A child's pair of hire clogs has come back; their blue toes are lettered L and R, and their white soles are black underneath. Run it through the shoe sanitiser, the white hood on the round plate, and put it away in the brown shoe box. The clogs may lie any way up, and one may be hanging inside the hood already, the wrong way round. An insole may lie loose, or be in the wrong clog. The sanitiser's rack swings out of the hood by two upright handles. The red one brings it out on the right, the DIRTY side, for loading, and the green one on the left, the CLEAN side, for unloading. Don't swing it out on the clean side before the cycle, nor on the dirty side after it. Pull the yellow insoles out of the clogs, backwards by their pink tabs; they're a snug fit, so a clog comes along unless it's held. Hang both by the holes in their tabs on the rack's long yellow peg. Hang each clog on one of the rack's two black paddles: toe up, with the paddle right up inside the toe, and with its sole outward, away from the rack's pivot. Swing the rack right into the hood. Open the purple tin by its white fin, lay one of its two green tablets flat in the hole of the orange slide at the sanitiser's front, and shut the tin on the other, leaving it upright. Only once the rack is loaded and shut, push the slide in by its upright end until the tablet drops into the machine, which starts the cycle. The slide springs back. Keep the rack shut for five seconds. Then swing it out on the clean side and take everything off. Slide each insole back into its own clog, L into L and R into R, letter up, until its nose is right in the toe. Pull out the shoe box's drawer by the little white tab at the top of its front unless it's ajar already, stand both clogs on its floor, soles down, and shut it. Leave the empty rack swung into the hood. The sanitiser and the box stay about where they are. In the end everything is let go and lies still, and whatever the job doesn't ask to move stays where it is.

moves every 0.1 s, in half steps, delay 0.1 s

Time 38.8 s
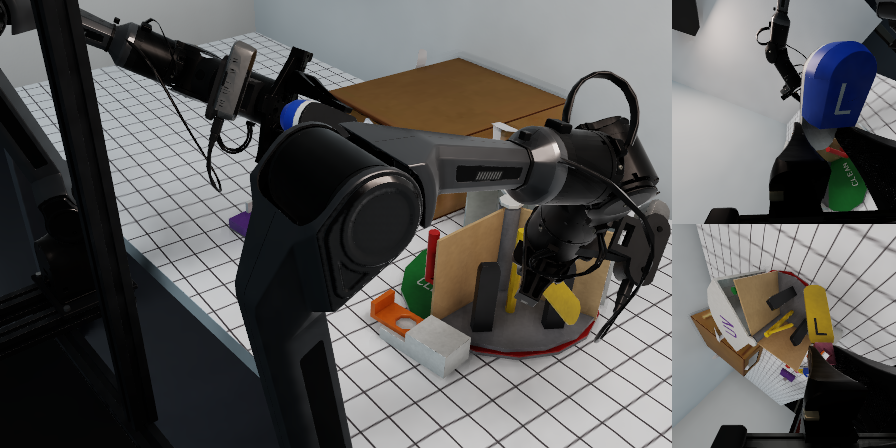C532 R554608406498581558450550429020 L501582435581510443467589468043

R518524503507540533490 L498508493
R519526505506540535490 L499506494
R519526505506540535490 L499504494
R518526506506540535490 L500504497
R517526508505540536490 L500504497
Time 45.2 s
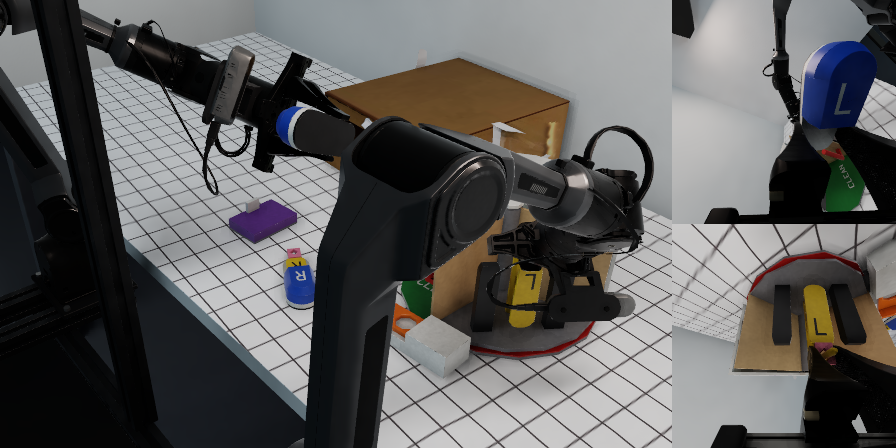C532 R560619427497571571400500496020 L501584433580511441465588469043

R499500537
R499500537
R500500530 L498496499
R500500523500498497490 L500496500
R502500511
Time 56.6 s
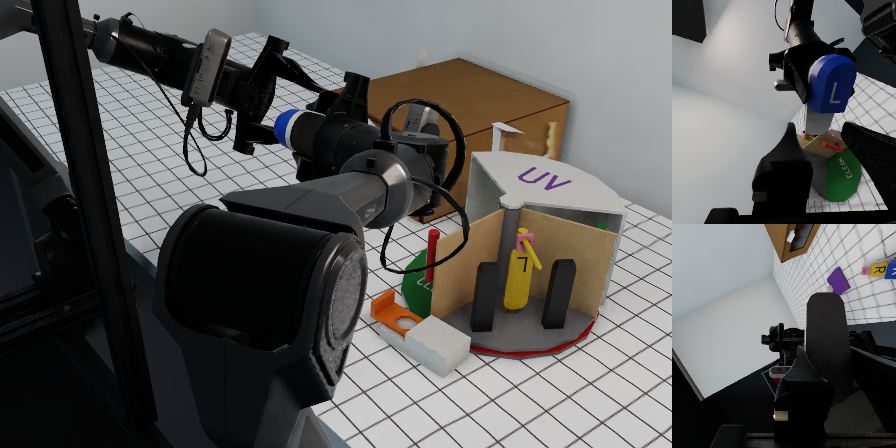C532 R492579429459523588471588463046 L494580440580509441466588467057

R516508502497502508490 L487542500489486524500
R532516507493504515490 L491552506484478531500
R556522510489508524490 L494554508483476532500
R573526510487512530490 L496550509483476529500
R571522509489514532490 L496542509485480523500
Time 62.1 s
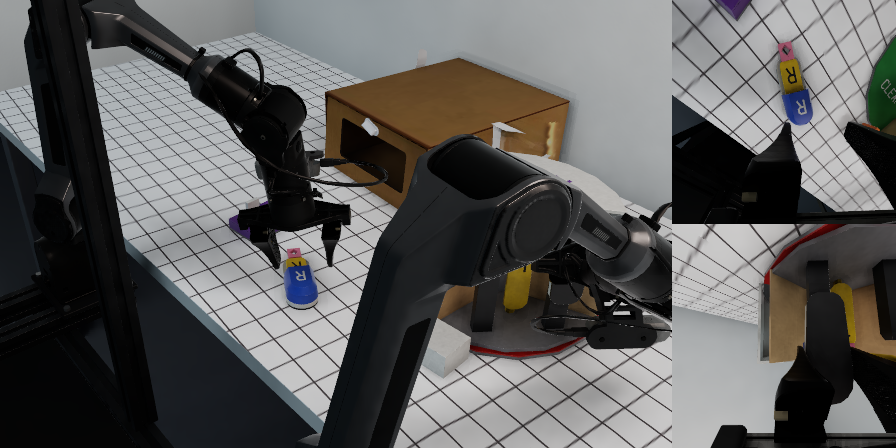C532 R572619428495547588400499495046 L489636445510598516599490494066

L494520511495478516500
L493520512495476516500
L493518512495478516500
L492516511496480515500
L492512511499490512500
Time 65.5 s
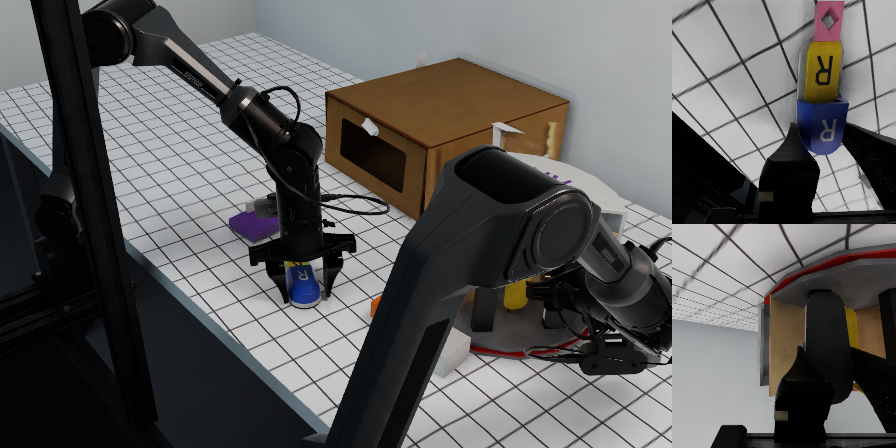C532 R572629429495547588400499495046 L490652448503600506599496516049

R495508496 L487510510504508505460
R496508499 L484510511505506506460
R497504498 L484510511505508506460
L484508511505508506490
L486508509505508506490
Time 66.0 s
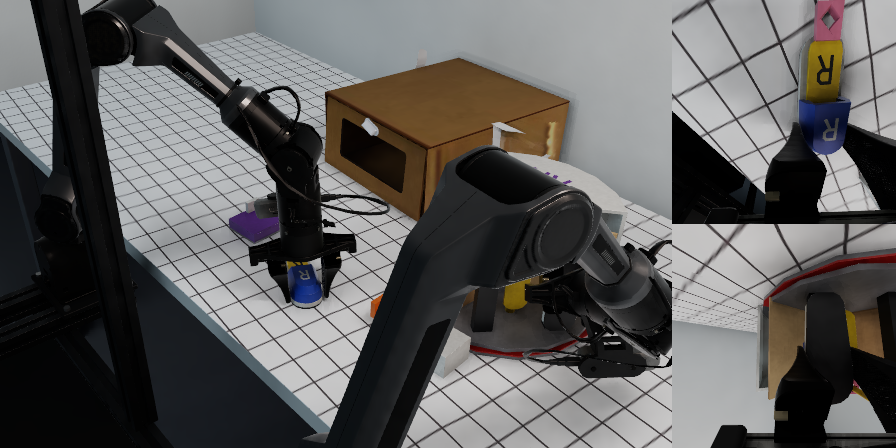C532 R572630429495547588400499494046 L490652448503600506599496516046

L487510510505508506490
L487510510505508504490
L487498510505508504490
L487488510504508505490
L486468509505506506490
L487448510505508504490
L490436510505506504490
L491440508505508504490
L491450508505508504490
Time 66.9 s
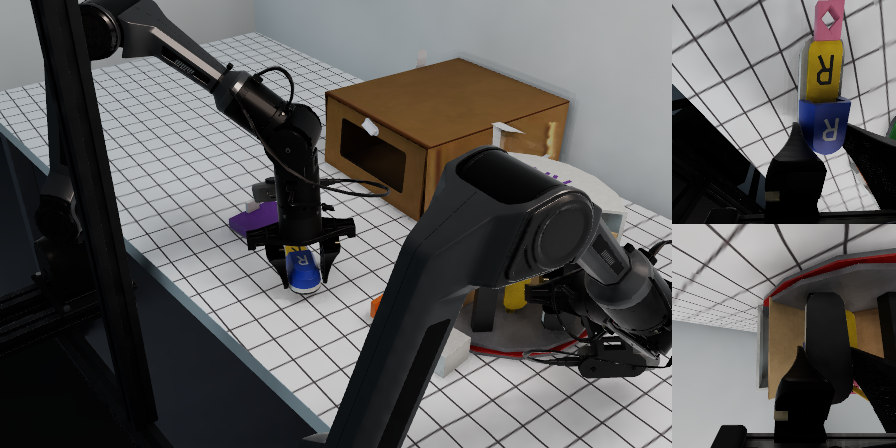C532 R572630429495547588400499495046 L489644448503600507599496516046

L490460510505508504490
L490470510505506504490
L491476508505506504490
L491478508505506504490
L491476508503506502490
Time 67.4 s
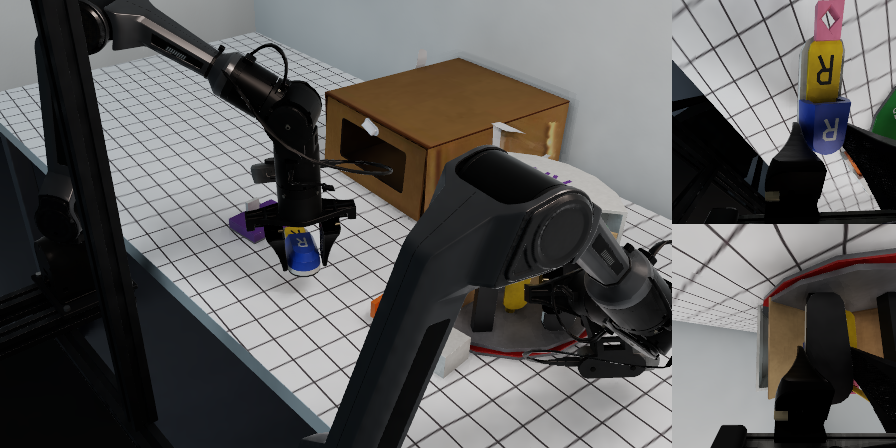C532 R572630428495547588400499495046 L489638448502600507599497516046

L491476508503506502490
L493476510503506502490
L493480510505508504490
L492486511505508504490
L492490511505506504490
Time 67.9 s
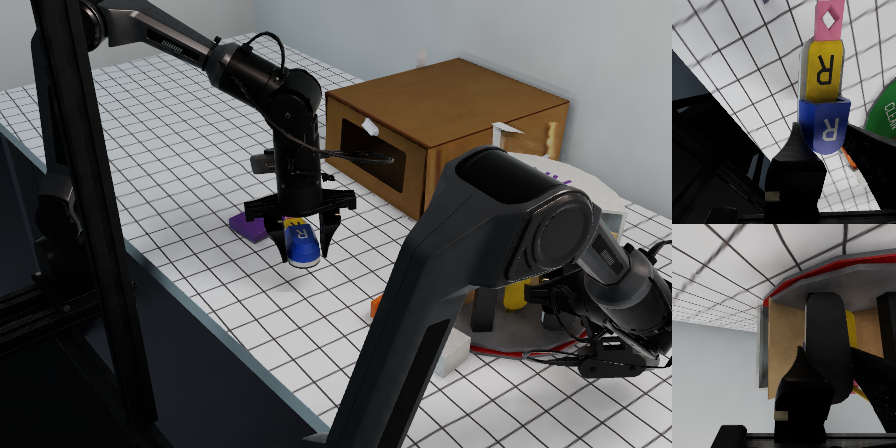C532 R572630428495547588400499495046 L489634448502600507599497516046

L492494511505506504490
L493494510503506502490
L493494510503506502490
L493494510504506501490
L494496511504506501490
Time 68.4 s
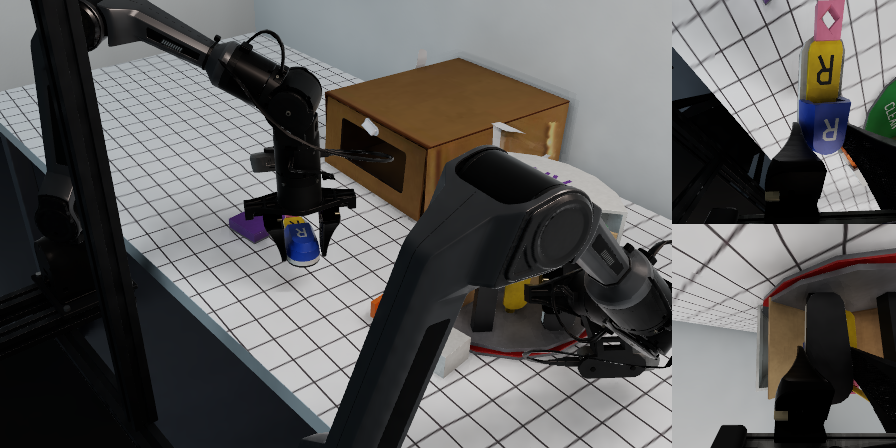C532 R572630428495547588400499495046 L489634448502600506599497516046

L494496511506506502490
L494496511505506504490
L493496510505506504490
L493496510505508504490
L492498511505506504490
L492498511506506502490
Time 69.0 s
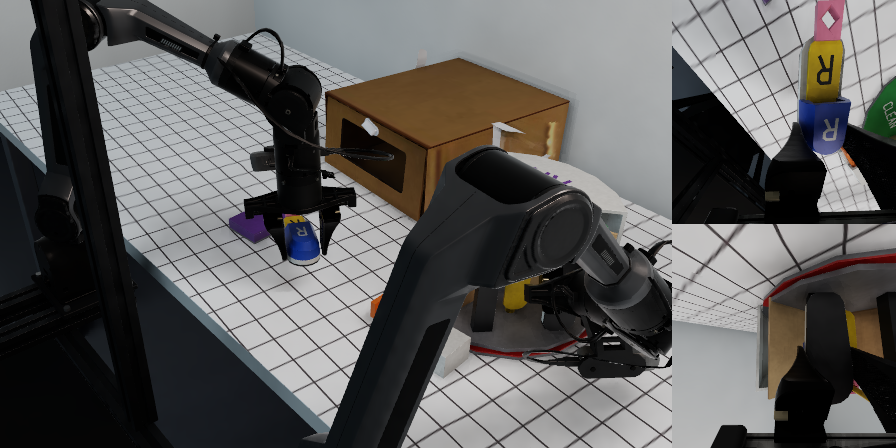C532 R572630428495547588400499495046 L489633448502600506599497516046

R500500500500500500514 L488494516509514502490
R500500500500500500510 L486490522513520500490
R499500502500500500507 L479482531521534499490
R505496504 L473476539528544496490
R506488492 L473472542532550497490
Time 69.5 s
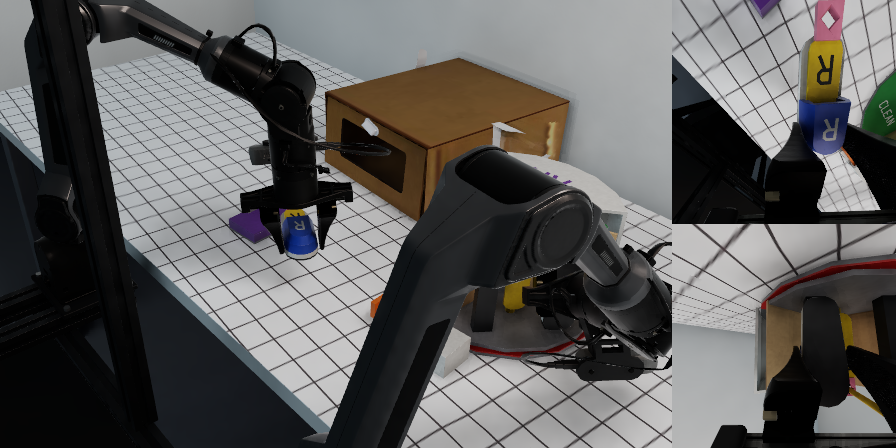C532 R571631428494548588400498494055 L488631450505599510599495508046

R507482480 L474470543534550495490
R506472462 L477470543534550495490
R508462450 L479470544535550497490
R494456468503496492500 L482468544536550495490
R480454490502490487500 L483466542538550496490
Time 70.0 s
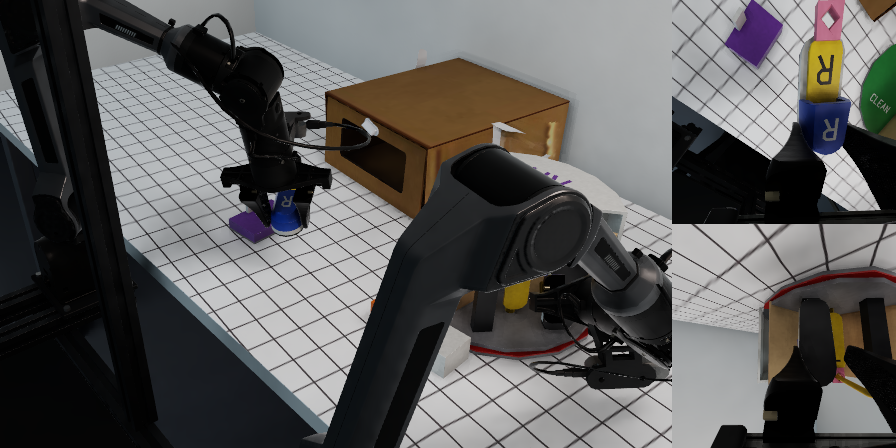C532 R572628422494548588400499493055 L483625456514596525597492478046

R459448514501480478500 L486466542538550496490
R445442526501474473500 L488466542537548498490
R456456524501478476500 L493474532528536499490
R452456524502476474500 L494474531531536499490
R446452524500474470500 L491470531534540498490
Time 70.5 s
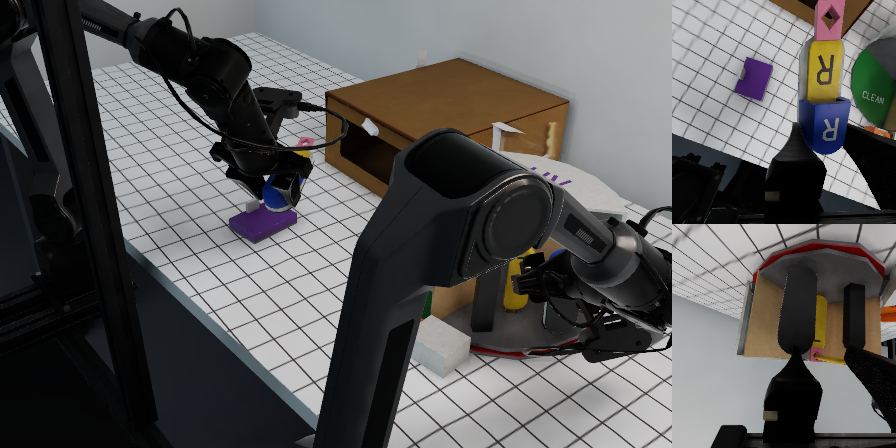C532 R564619423489549586403512480055 L480620462525590537588495453046

R457460520501480476500 L495476526528532499490
R454460520502478474500 L497472528531534499490
R450456520503474470500 L495468529534538498490
R440452520502470464500 L493462532540544497490
R435450519502468461500 L495458534542546497490
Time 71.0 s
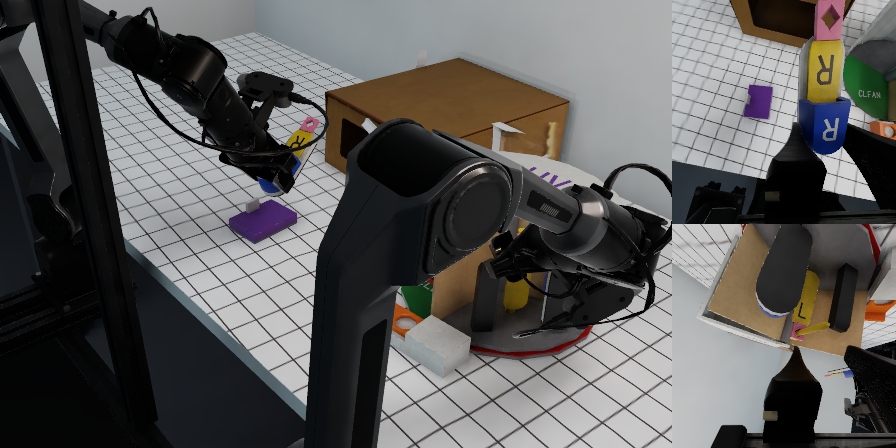C532 R553612426483552584411529464055 L479615466535583544577502436046

R437450517503468460500 L496456532545544497490
R439452514504468458500 L497456530545544497490
R443452512504470458500 L497454528547542498490
R449454511506470456500 L497454528548542496490
R453454509506470456500 L498454526548542496490
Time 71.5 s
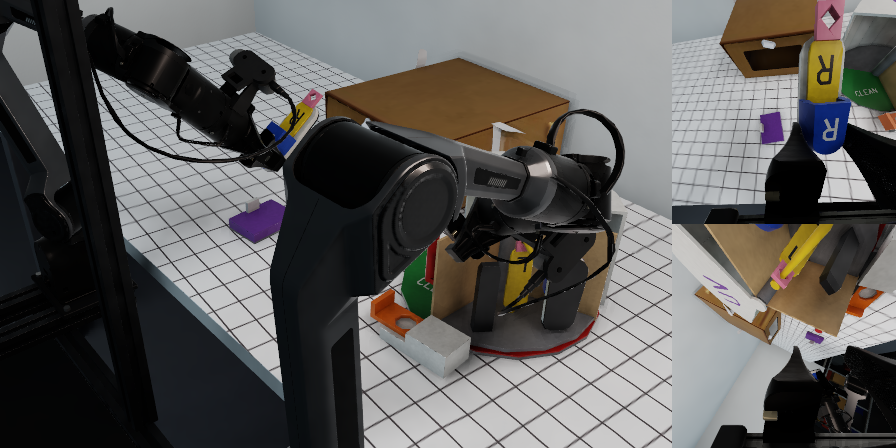C532 R538604428476557578433548444055 L477607471550570551557517420046

R456456509508470456500 L497454523548540496490
R457458507508472456500 L498452519551538496490
R457458507508472456500 L498452516551538496490
R461460505508472456500 L498452516552536494490
R465460506511472456500 L496452515552534494490
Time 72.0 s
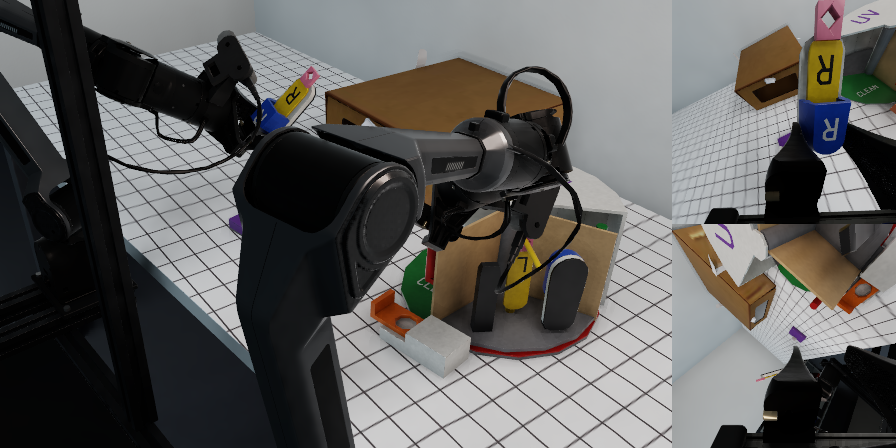C532 R526599427473563573462563432055 L476599475565554554538538416046

R468460506511472456500 L496452512552534494490
R469460504511472456500 L496452509553532493490
R472462504511472456500 L495452506555532494490
R474462505511470456500 L495452504556530492490
R477464507514470455500 L494452501556528492490
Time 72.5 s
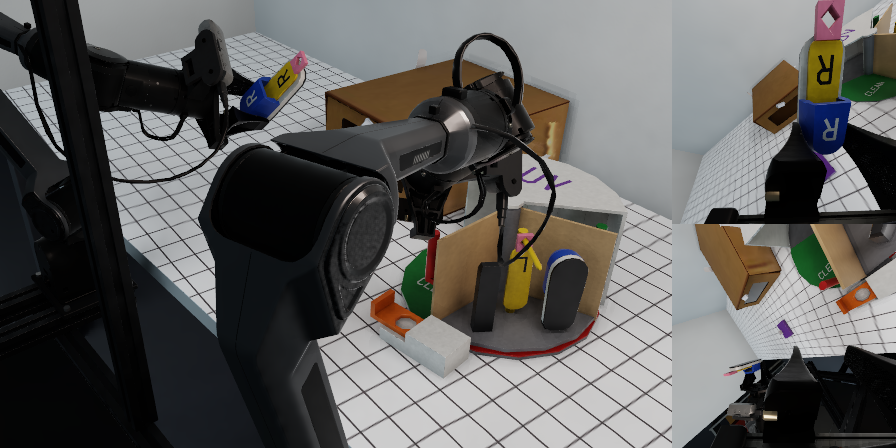C532 R517595425475568569496570429055 L474592477578536552523560424046

R480464507514470455500 L491452498556528490490
R481464508514472455500 L492458497549522492490
R484464508514472455500 L495466496542518492490
R486464509514472455495 L498474496529512495490
R487464510513470457500 L498484499521506496490
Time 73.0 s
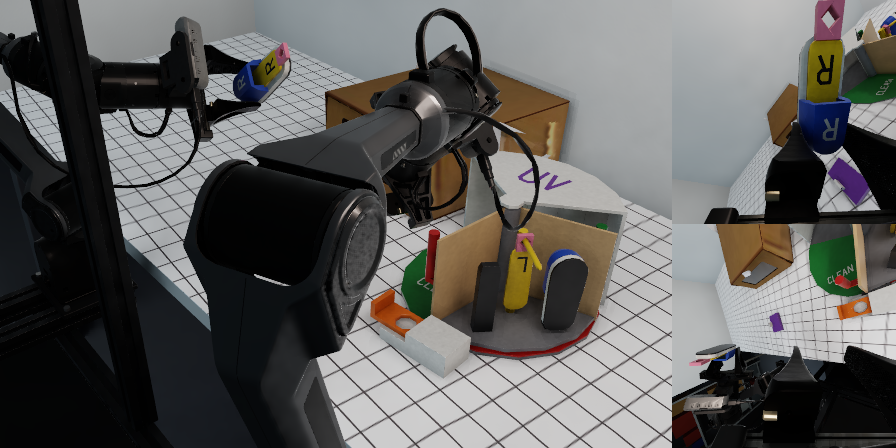C532 R512592424478573565531568434054 L473585477587518546516577438046

R488462513514470458500 L500488500514504498490
R489464514514472458500 L499490502512502497490
R493468512513480470500 L500490500511502498490
R496468515513480470500 L500490500511502498490
R495466516515476467500 L500490503511500498490
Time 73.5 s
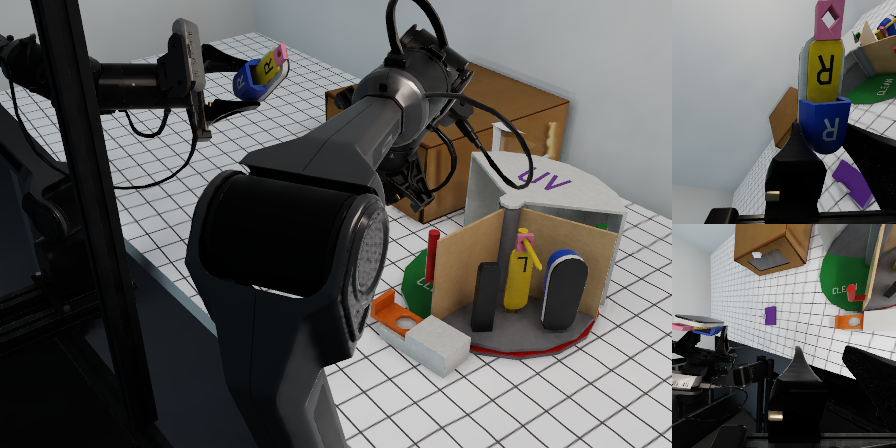C532 R508591424483576562558559444051 L473584476588516544516578440046

R494464518516472459500 L499490504511500498490
R491462518514470458500 L499490502511500498490
R495464519515480471500 L499490502511500498490
R499468517513490482500 L499490504511500498490
R501472516513496492500 L499490504511500498490
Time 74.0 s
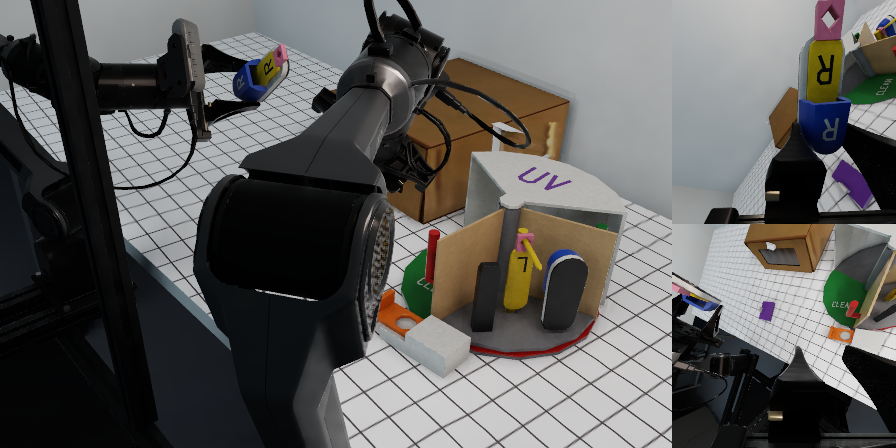C532 R507589424488578561578545457051 L473584476588516544515578440046

R501472516514498495500 L499490504511500498490
R501472516514498495500 L500490503511500498490
R501472516512500497500 L500490503511500498490
R501474516512500497500 L500490503511500498490
R501474516512500497500 L500490503511500498490
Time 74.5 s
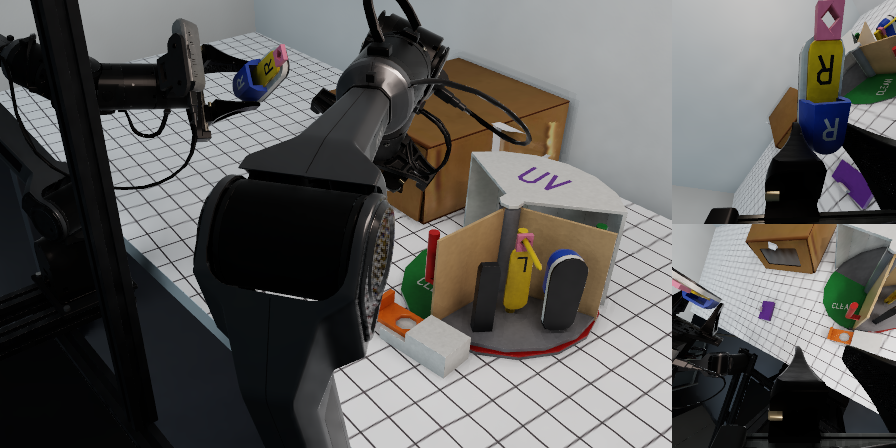C532 R507589424488578561579545459051 L473584476588516544515579440046

R501474516512500497500 L500490503511500498490
R502474514512500497500 L499492502510500497490
R502474514512500497500 L498496503506500499490
R500476513510500497500 L498498503
R499478512508500499500
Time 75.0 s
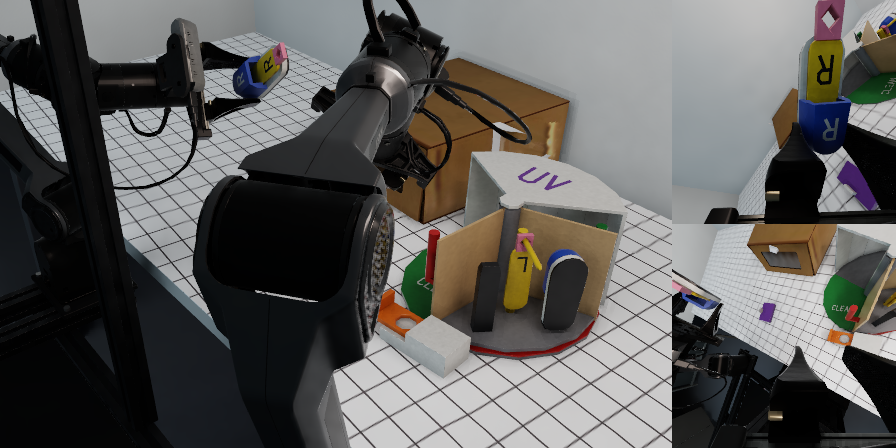C532 R507588425489577563580545459051 L473583476588514544516581443046

R499480512508500499500
R500484510508500499500
R500484510506500499500
R500484510506500499500
R498484509506500499500
R498486509506500499500
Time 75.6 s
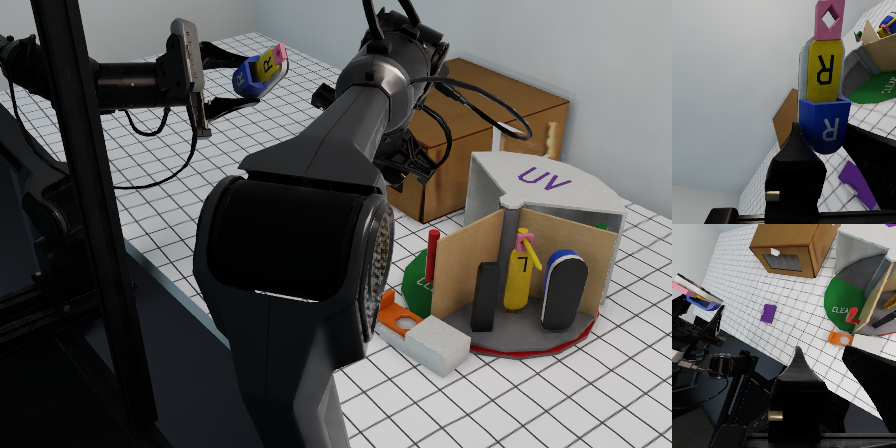C532 R507587425489577563580545460051 L473583476589514544516581444046

R498486509506500499500
R498486509
R498486509
R500486507
R500490507
R501492506
R501494506
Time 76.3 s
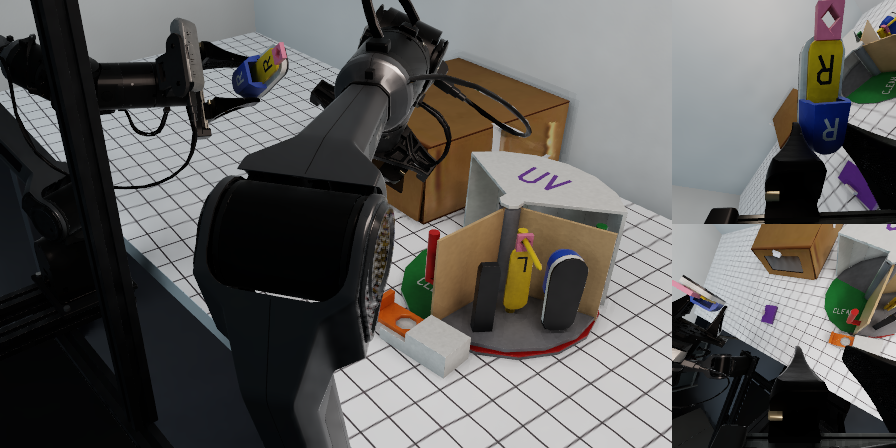C532 R507586425489576564580545461051 L473583476589514544516581444046

R501494506
R501494506
R501494506
R502494504
R502494504
R500496503
R500496503
R500496503
R500496503
R500496503
R500496503
R500496503
R500496503
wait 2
R496496502501490488500
R492492507502480474500
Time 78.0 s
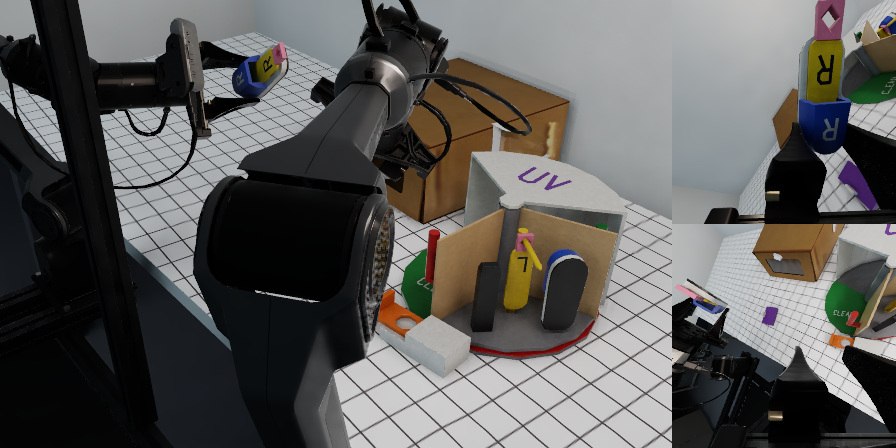C532 R507586426489575565580545461051 L473583476589514544516581444046

R491492508502472464495
R494492511502470461495
R496496512500470460500
R496498515500470460500
R496498515499470459500
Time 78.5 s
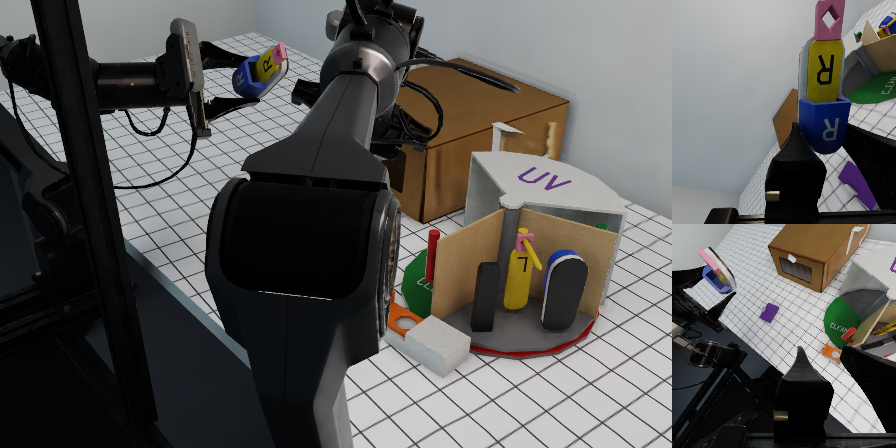C532 R505583428494575566594526479046 L473583476589514544516581444046

R497498518499470459500
R497498518499470459500
R495500519499468459500
R494498521499468459500
R494498521499470459500
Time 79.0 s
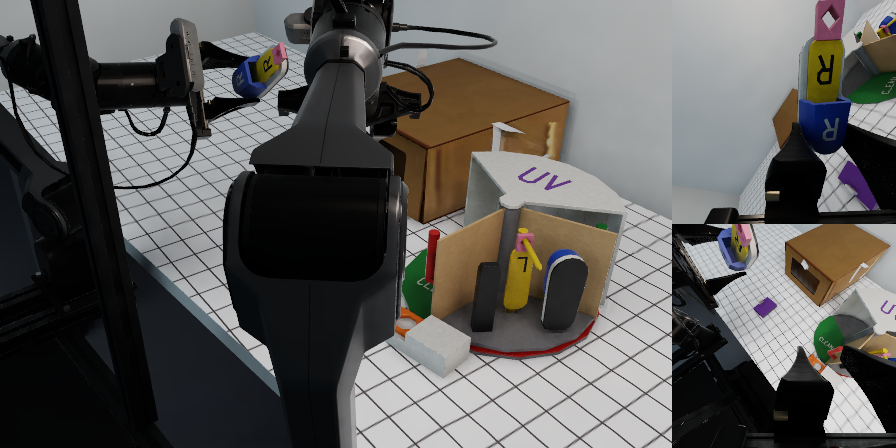C532 R503581431500576565600499501046 L473583476589514544516581444046

R491496521499470459495
R491496521499470459495
R490496523499470459500
R490496523499470459500
R490496523499470459500
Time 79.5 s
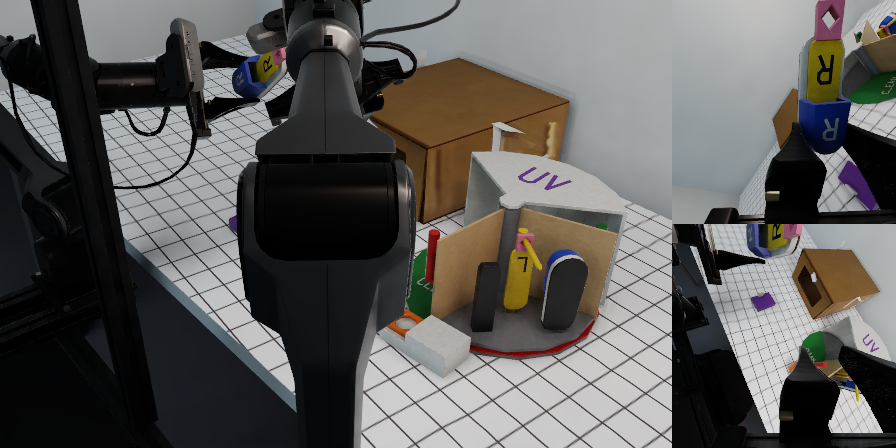C532 R501579435507574567593472522042 L473583476589514544516581444046

R487494523499470459500
R487492523499470459500
R485492523497472458500
R484492521497472458500
R484494521497472458500
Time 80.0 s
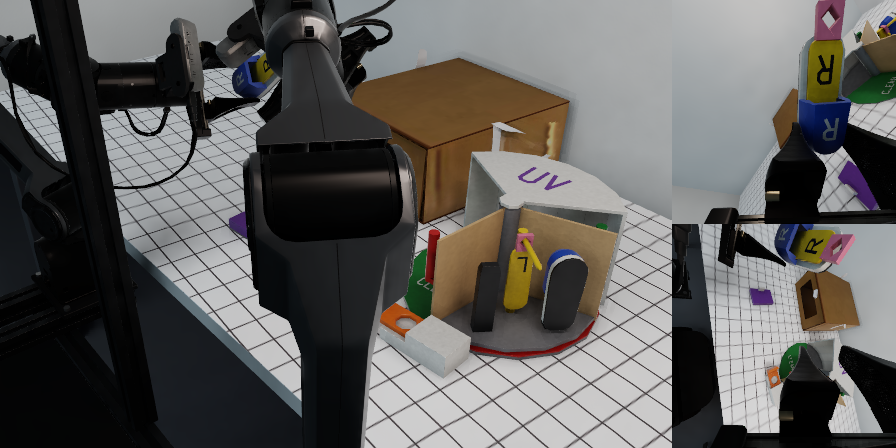C532 R497576440512571570575448540042 L473583476589514544516581444046

R484494518496474456500
R482494517496474456500
R481492515496474456500
R481492515496474456500
R479490514496476456500
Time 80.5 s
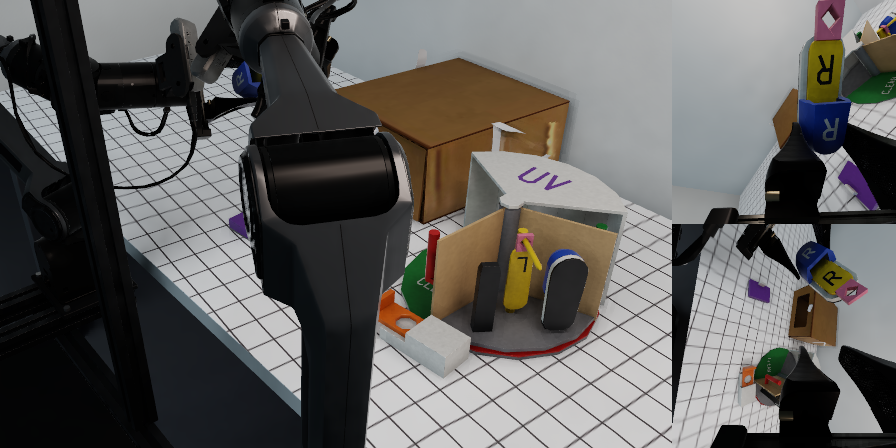C532 R492573444516566573547429553042 L473583476589514544516581444046

R478488513496476456500
R476486512497476455500
R476484512498476456500
R476482509500478454500
R474480508500478454500
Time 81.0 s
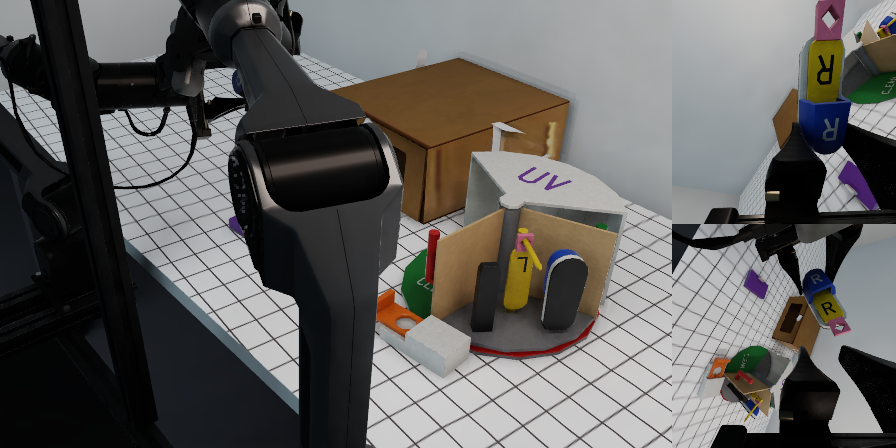C532 R485568448520560578514420558042 L473583476589514544516581444046

R475480506500482457500
R479482504499484462500
R489490502498490473500
R500502507496496482500
R504510511496500489500
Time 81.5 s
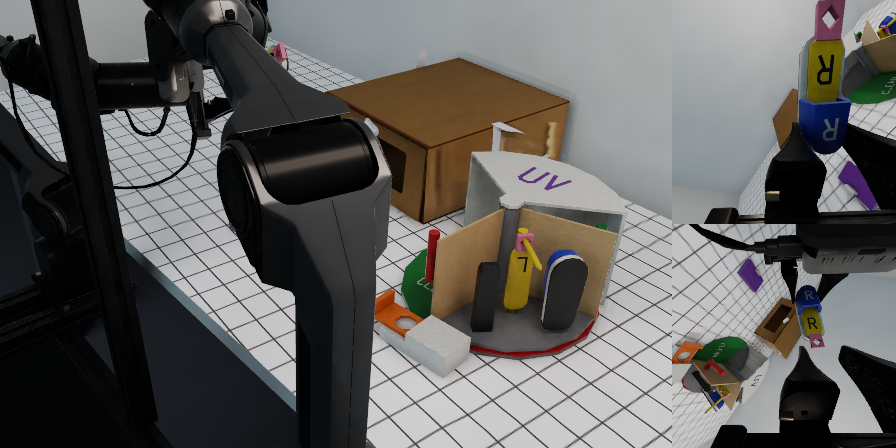C532 R480563449522553582486418556042 L473583476589514544516581444046

R507514510496502492500
R509516512496502495500
R510516513
R511516516
R512516517
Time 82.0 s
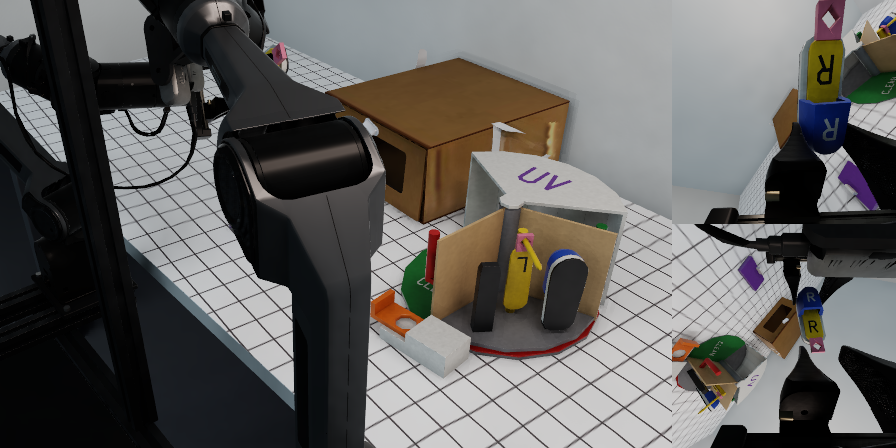C532 R479564451522553582483419557042 L473583476589514544516581444046

R510514513
R507512508
R506510505
R506508505
R506508505
R506508505
R506508502
R506508502
R506508502
R505506504
R503506502
R503506502
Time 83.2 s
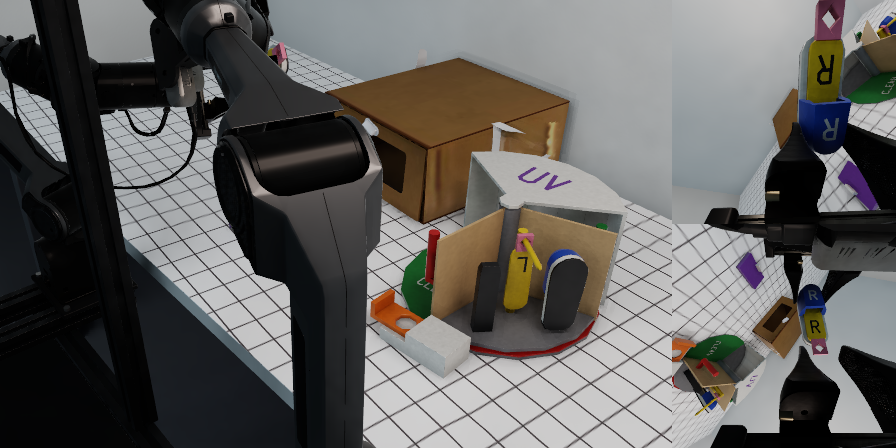C532 R480565453523553582483420557042 L473583476589514544516581444046

R504506501
R504506501
R504506501
R504506501
R504506501
R504506501
R504506501
R507504508501502496500
R510502513502504491500
R514500521501504488500
R518496526504504485500
R517498523503502490500
R516502522502502491500
R511506521
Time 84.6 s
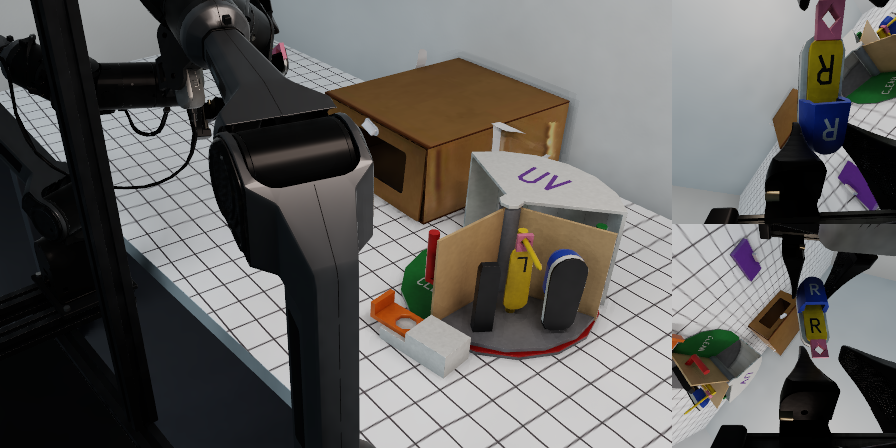C532 R482565457527551582478420556042 L473583476589514544516581444046

R510508520
R509508517
R509504514
R507502508
R505500504
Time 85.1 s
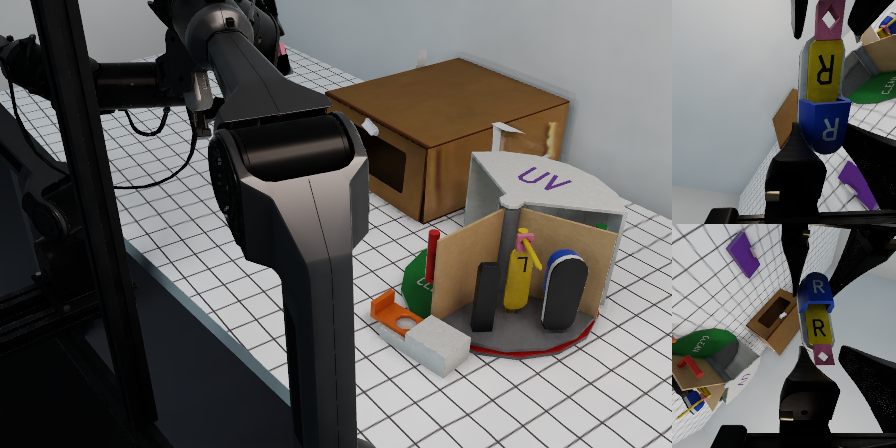C532 R483567460528550582477421556042 L473583476589514544516581444046

R503500502
R504500501
R504500501
R506500502
R504500501500500500460
R504500501500502500460
R504500501500502500474
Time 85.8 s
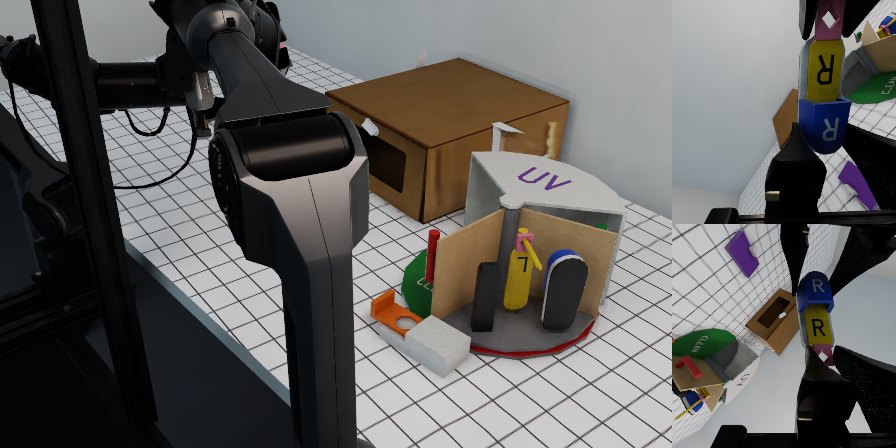C532 R483567460528550582477420556023 L473583476589514544516581444046

R504500501500502500481
R503500500500502500481
R503500500500502500481
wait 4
R505498496
R508494493
R514488485
R519482479
R527472468
R533466460
R535462454
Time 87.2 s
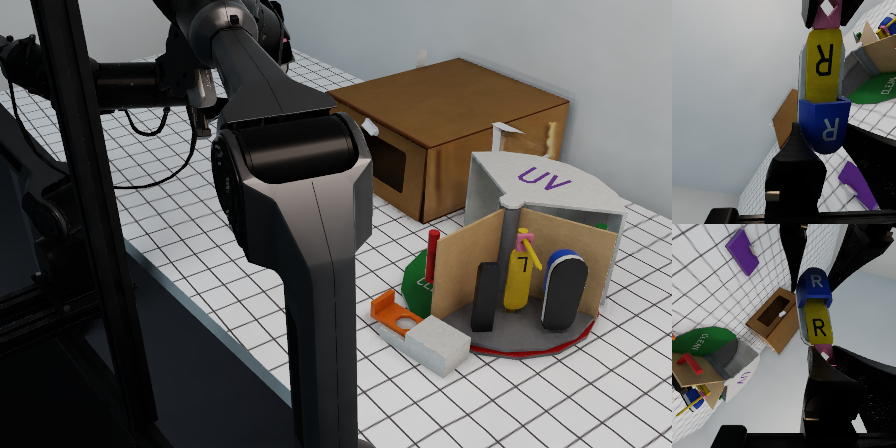C532 R485565458528550582477420556020 L473583476589514544516581443046

R537462455
R529472465
R520476467
R514482468
R511486468
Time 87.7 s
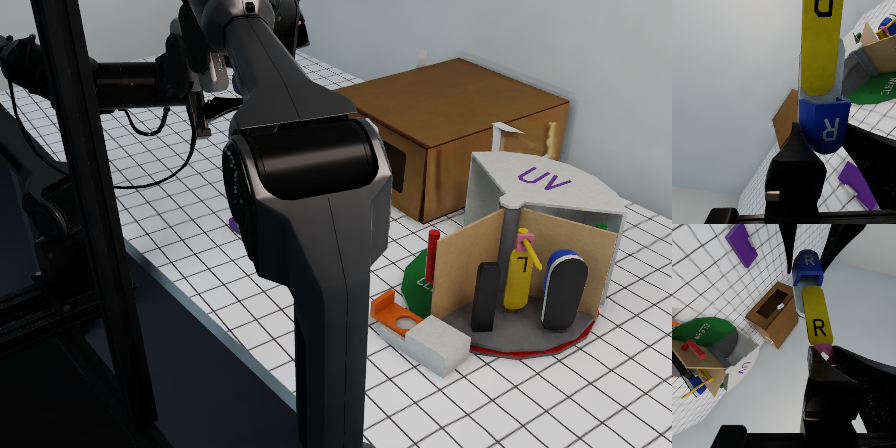C532 R490558452528549583478419555020 L473582476589513544516581443046

R507490470
R504494475
R500494477
R497496478
R495496476
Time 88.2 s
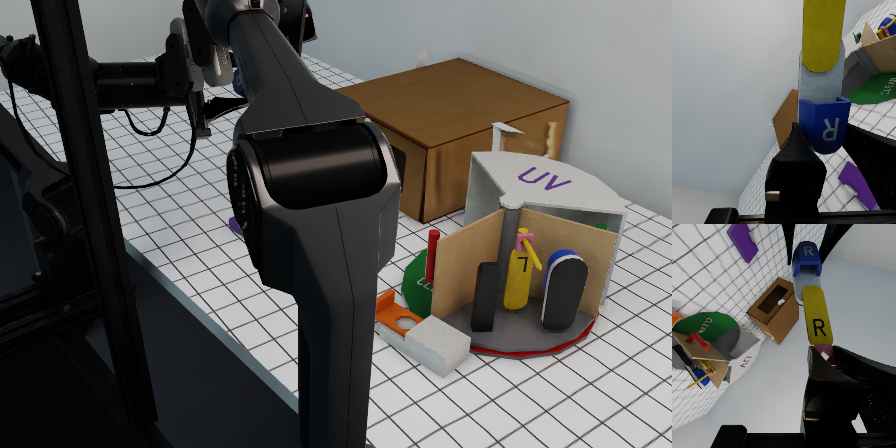C532 R492556449530549582478420555020 L473582476589513544516581443046

R495494476
R497496480
R498498486
R498502489
R497502490
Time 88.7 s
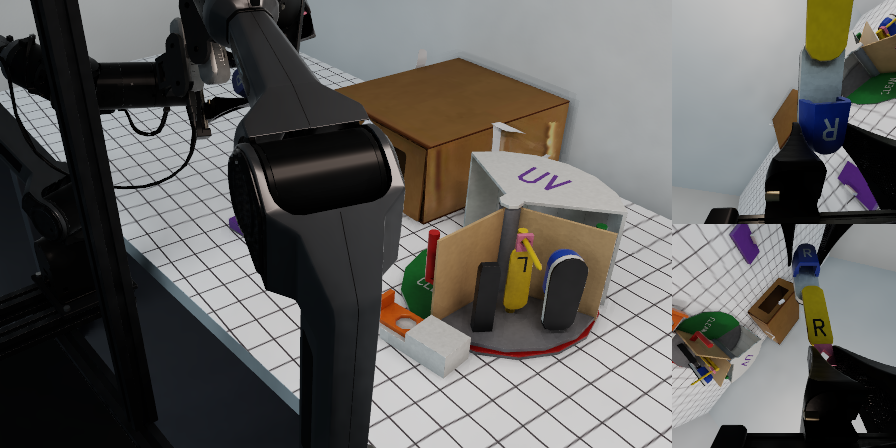C532 R491554446529549582479420556020 L473582476589513544516581443046

R497502490
R497502490
R497500490
R497502490
R497502490
R499500492
R499500492
R499500492
R500500490
R504498485502502504490
R509494482504504511490
R517488475509512522490 L499512504495496504490
R523484470511518531490 L498522506490494507490
R531484466515522539490 L494540508478488513490
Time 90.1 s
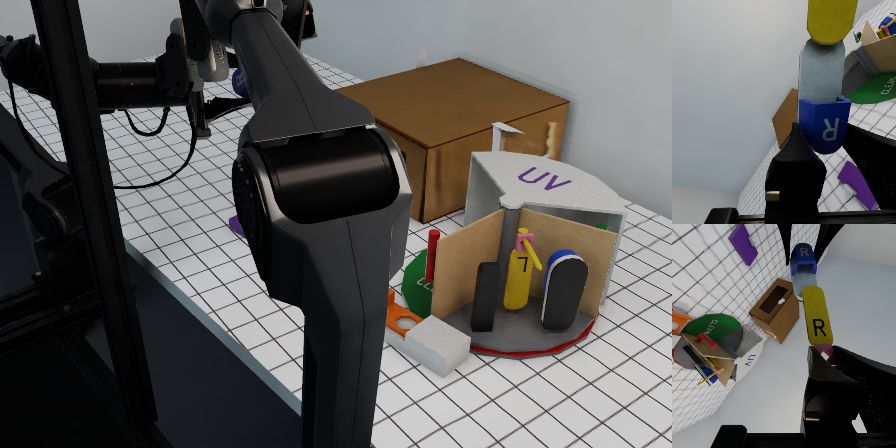C532 R492553444529549583485417554020 L473583476588515544515580443046

R535488464516526542490 L491554508468484519490
R535492464514526544490 L490560507461482521490
R533492467514526544490 L488558503458482518490
R533496470514524544490 L488554496457482517490
R532500471514524544490 L488552489457482517490
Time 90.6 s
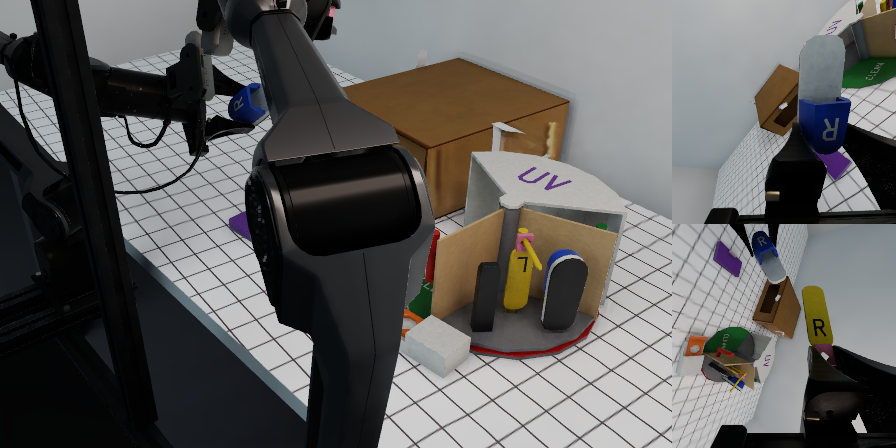C532 R499550437530548582518412544020 L470595478579537549513568428046

R529502472514524544490 L488550483455482516490
R527502475517524543490 L487550480456482514490
R527504478517524543490 L488546476456482514490
R526506479517524543490 L488544473458480513490
R525508481517524543490 L489540469456480512490
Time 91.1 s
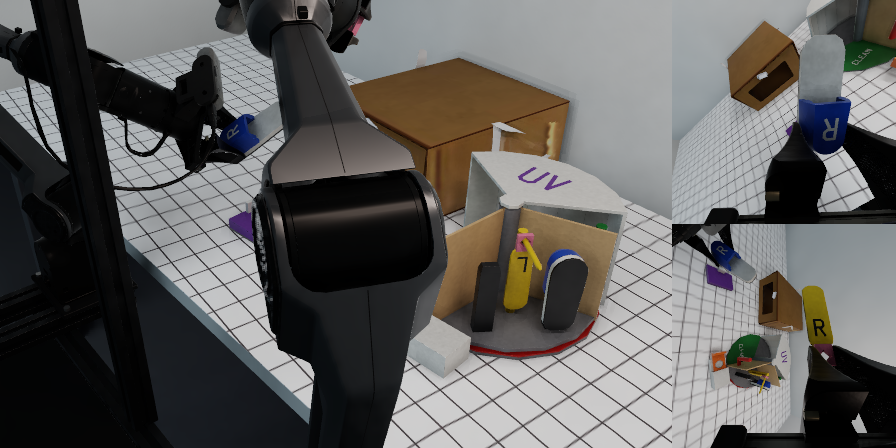C532 R506551431532549581550418530020 L466607476565561545516547413046

R523510483517524543490 L488538466456480512490
R525514484517524543490 L489534462456480512490
R524516485517524543490 L492530458456480509490
R522518487516526545490 L494526455456478509490
R522520487516526545490 L495522454455478506490
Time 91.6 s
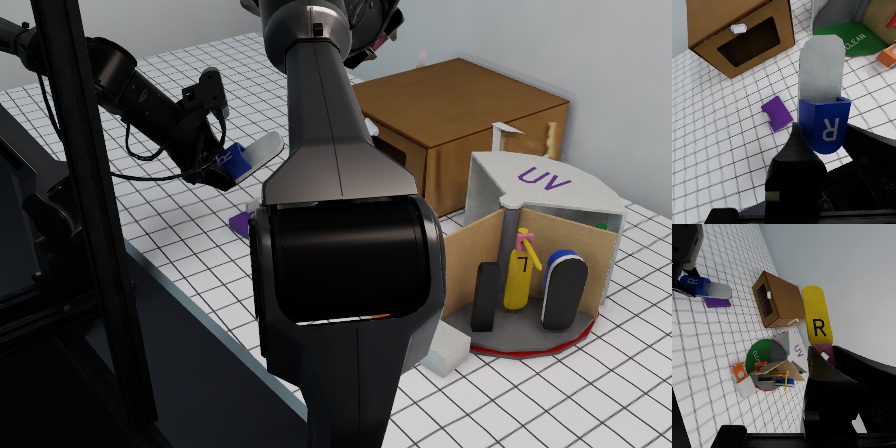C532 R512554427533550580575434510020 L462615469552579534526523406046

R523522490514526544490 L499518449455478506490
R523524490516526542490 L500516447455478506490
R522526491516526542490 L504510445456478504490
R523528493516526542490 L507506445455478503490
R523530493516526542490 L511502443455476503490
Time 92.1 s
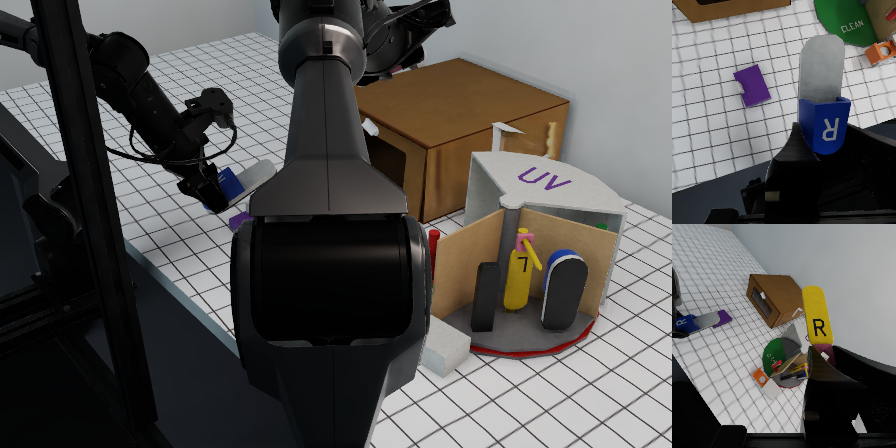C532 R517559425534553577590459488020 L459620460541590517541498409046

R523530493514526541490 L514498442455476503490
R523532493514528541490 L519494442456476502490
R525532494514528541490 L521490443456476499490
R525534494514528541490 L525486444456474499490
R524534495514528541490 L530482445456474499490
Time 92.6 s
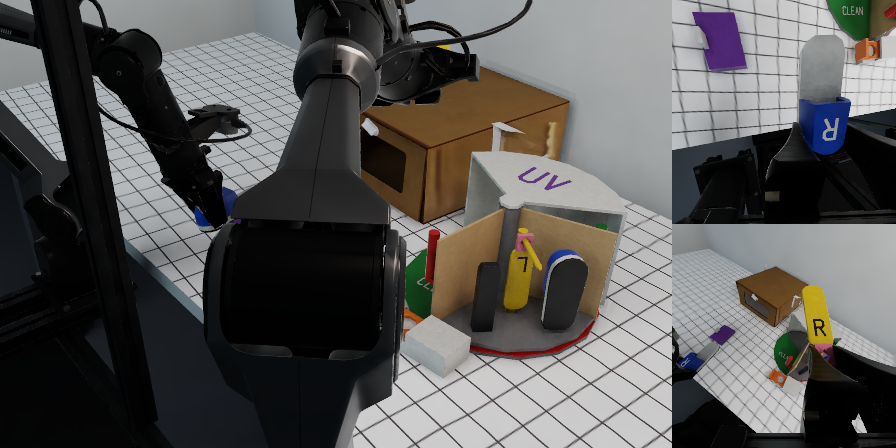C532 R523566423535557574593486467020 L459621449534594496556477421046

R524534495514530541490 L534476445456474499490
R526534495514530541490 L536472447455474496490
R526536495514532538490 L539468449455472496490
R526538495514532538490 L542466452455472496490
R526538495512532537490 L545462454455472496490
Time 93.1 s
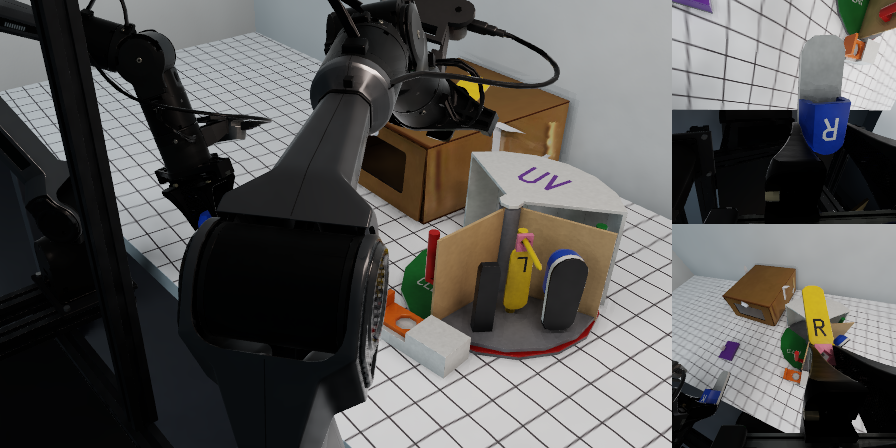C532 R528574421535561571583514446020 L462619439532591475571459442046

R529540495511532538490 L548460456458472496490
R529542495511532538490 L550456460458472496490
R531546496511532538490 L553452463456470494490
R530548497511532538490 L556450470456470494490
R529546495509532537490 L559448472456470494490
